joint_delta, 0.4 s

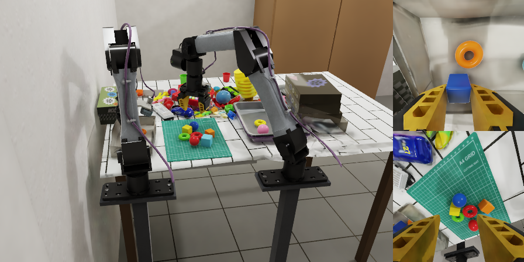R joints 37 126 112 -75 0 68, 345 27 93, 1 2 -100, -53 -85 -2, 57. L joints 7 114 81 -57 0 99, 362 276 35, -1 1 -100, -100 4 1, 33. Camera -756 165 603, 87 -12 -48, -13 -99 0

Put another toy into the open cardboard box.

R500506500500500501499 L503499498501500506467
